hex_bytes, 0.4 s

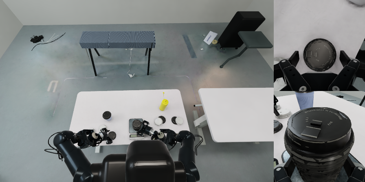R 11 1187 291, -78 44 44, 49 0 87, 83. L -233 1219 211, 40 88 24, 52 0 -86, 87. Camera 1252, 1 87 49, 100 -1 0

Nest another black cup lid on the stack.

8008008008008008001B27C37F4910803808800002
